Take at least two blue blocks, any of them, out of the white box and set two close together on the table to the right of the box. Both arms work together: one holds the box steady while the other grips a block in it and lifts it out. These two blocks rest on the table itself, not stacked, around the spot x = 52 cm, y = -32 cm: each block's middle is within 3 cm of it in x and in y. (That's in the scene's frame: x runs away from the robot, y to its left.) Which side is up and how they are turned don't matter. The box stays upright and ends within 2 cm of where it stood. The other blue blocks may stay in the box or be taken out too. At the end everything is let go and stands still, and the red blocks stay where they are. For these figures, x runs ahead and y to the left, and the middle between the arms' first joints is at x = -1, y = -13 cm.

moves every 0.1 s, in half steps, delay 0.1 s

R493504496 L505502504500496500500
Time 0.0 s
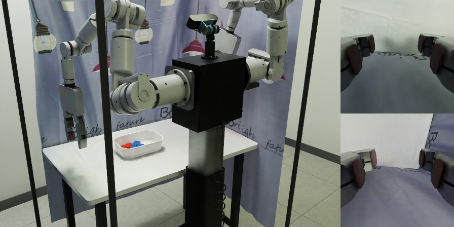C520 R567631753477595521438469572101e627515655 L389681634502600499564498423102e448525603

R488506495501498498500 L512506505500490497500
R463518482500492497500e507496516 L527512517500474497460
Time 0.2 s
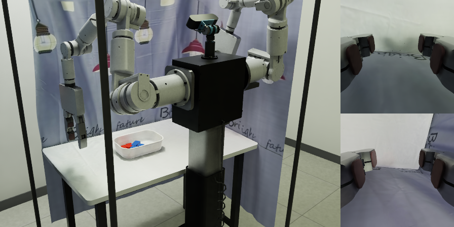C520 R566631752477595521438469572101e627515656 L390681635502600499566498425102e449525604

R442532473500490497500e502494525 L541518532500460497460e505504509
R417544459498486496500 L555522540497450495470e508508515
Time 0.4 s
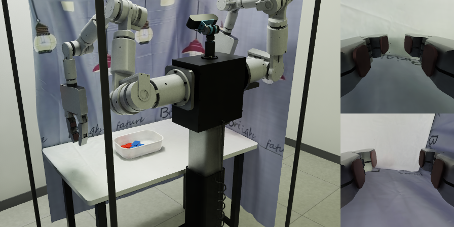C520 R559635748476595519436470570101e625514658 L394682638503600499577497437065e450526605

R406552453498484496500 L567524551498442493460
R399558450498482496500e449494533 L567526554497438495507
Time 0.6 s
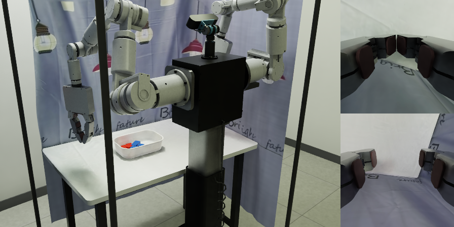C520 R549640743477596517431472567101e621513661 L401684644506600500589495455022e452528609

R399558450498482493500e449494543 L567526551495438493495e518518528
R397558445497482495500 L569528552494438495507e494508510
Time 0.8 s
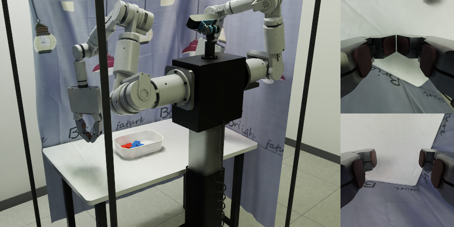C520 R538646738478596515427474563101e615513664 L408687649508600499597492478018e455530612

R397560448498482496500 L572526555495438493500
R399560450498484496500 L572524555494438492500
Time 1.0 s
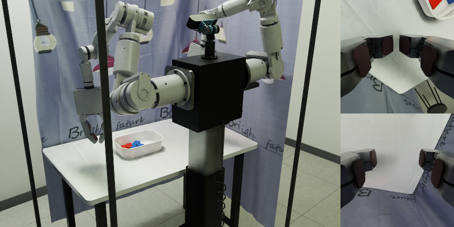C520 R527652732478597512423475558101e607514668 L416689656510599500599490502014e455531613

R397560448498484496500e425510549 L569526552492438494500e483510512
R397560448498482496500e426514561 L564524548494446495500e480508509
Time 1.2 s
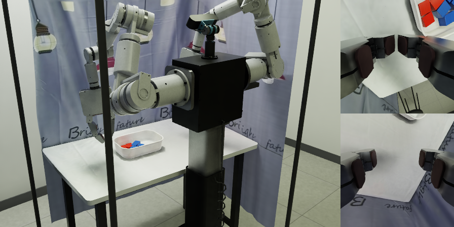C520 R517659727479597511420477555101e599515672 L423692662512599499596489527018e454532615

R397560443495480496500 L556520542495452493500
R397562448497482495500 L538516529495468496500
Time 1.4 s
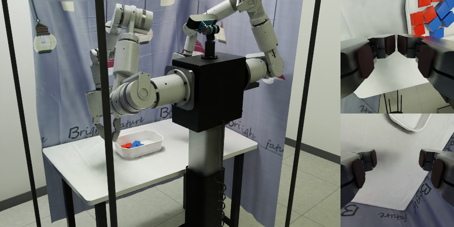C520 R505665721479598507416478550101e591517678 L429694666514599500589487544016e453533616

R397562448498482496500 L523512516497480497500e482506503
R396562444497482497500 L512506505498490499500e471498491
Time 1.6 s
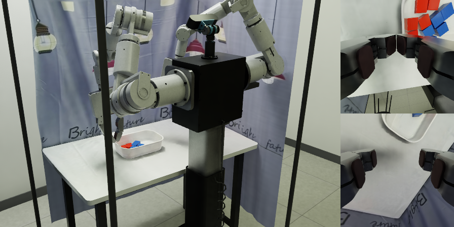C520 R494671716480598506413480545101e582520686 L431695669514599500586488550018e452534616

R396562444497482497500e418556598 L506502499
R397562443496482499500 L504502498
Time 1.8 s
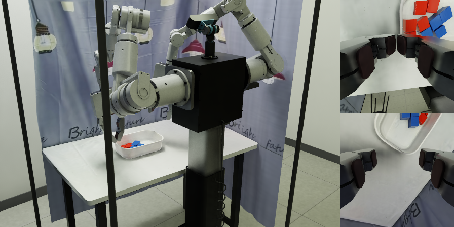C520 R483677711481598504410481539101e573526695 L432695669514599500585488551016e450533616

R397562440494482498500 Le466496487
R405558449495484496500e416606591 L501504496e457496483
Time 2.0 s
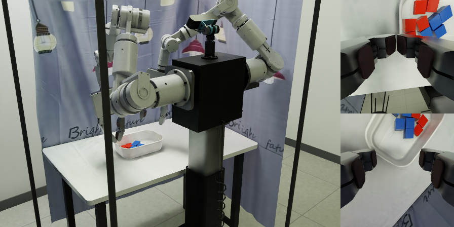C520 R472683706481598501408482534101e565535705 L431695669514599500585489551016e448533615

R410556448496484499500 L505502497
R434542458496488499500
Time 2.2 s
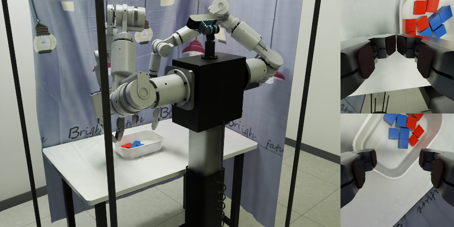C520 R462688701481598499406483529101e557546713 L432695669515599500585487551016e446533614

R455530470498492499500e458584541 Le460498485
R476516482 Le450498479
